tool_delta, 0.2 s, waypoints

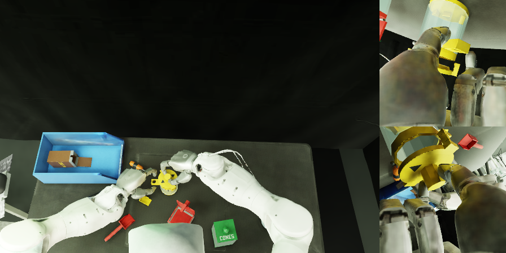R -71 1187 407, -44 87 -23, 48 1 -88, 21, tips -50 -80 194, -48 -110 194, -28 -80 96, -7 -84 89, 10 -90 78. L -134 1244 407, 56 80 21, 0 -25 97, 38, tips -46 71 196, -44 118 196, -26 77 97, -6 78 93, 13 85 83. Camera 1311, 1 88 47, 100 -1 0

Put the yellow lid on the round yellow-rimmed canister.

R503500502501499501486t500500500i500500500 L500500500500500500501
